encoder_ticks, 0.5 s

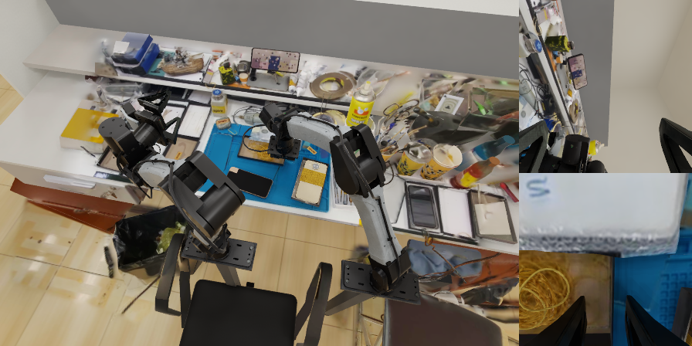R joints 45 135 107 -53 11 45, 367 95 20, 25 -2 -97, -2 -100 1, 36. L joints 62 74 36 37 78 -90, 279 410 281, 96 -27 0, 0 1 100, 97. Camera -216 69 838, 52 10 -85, 19 -98 0
2562,3580,3262,1451,2168,2564,36,2756,2892,2463,2471,2933,1021,97

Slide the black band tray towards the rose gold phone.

2565,3579,3262,1447,2170,2569,0,2756,2892,2463,2471,2933,1021,98
